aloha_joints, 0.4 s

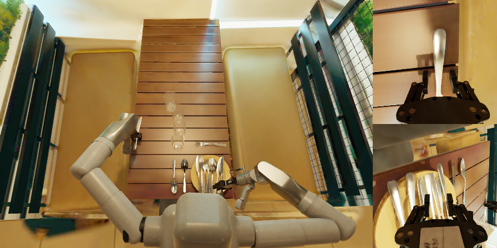R joints 94 84 -119 -129 -18 -47 30, 187 -115 110, -20 69 -69, 11 72 69, 26. L joints -99 45 129 -68 48 -60 -20, 468 364 17, -1 0 -100, 6 100 0, 34. Camera 68 54 1231, 39 0 -92, 4 -100 1
[-1.727, 0.783, 2.258, -1.194, 0.831, -1.055, -0.355, 0.49, 1.638, 1.472, -2.073, -2.257, -0.317, -0.825, 0.520, 0.38]

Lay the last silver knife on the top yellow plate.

[-1.715, 0.779, 2.257, -1.187, 0.840, -1.045, -0.347, 0.49, 1.638, 1.472, -2.073, -2.257, -0.317, -0.825, 0.520, 0.38]
